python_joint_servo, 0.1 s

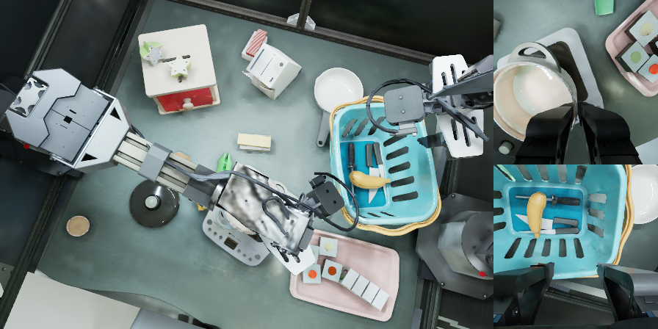R joints -33 -21 28 -3 78 -52, 156 -257 193, 8 4 -100, 93 35 9, 46. L joints -9 41 -37 1 89 -59, -89 -47 102, 3 5 -100, -66 -75 -6, 1. Camera -119 -10 719, 22 6 -97, 27 -96 1
right.servo_j([-0.571, -0.361, 0.484, -0.053, 1.361, -0.910])
right.gripper.move(0.046)
left.servo_j([-0.164, 0.711, -0.644, 0.015, 1.546, -1.033])
left.gripper.move(0.001)

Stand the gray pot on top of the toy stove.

left.servo_j([-0.149, 0.721, -0.659, 0.012, 1.527, -1.047])
left.gripper.move(0.000)
